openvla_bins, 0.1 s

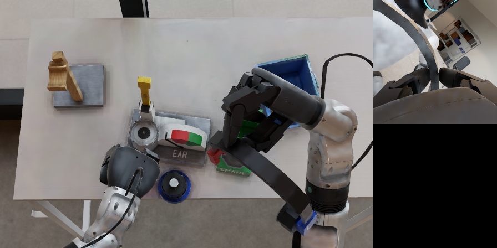R 53 26 676, -67 73 -17, -51 -61 -60, 9, tips -23 79 126, -23 96 123, -56 47 56. L -106 98 1002, -26 14 96, 60 -76 27, 42, tips 13 52 126, 11 101 132, 44 34 51. Camera 1029, 0 -34 -94

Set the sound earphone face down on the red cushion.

128 128 128 128 128 128 0 128 128 128 128 128 128 128 128 128 128 128 128 128 128 128 63 128 128 128 128 128 128 128 128 128
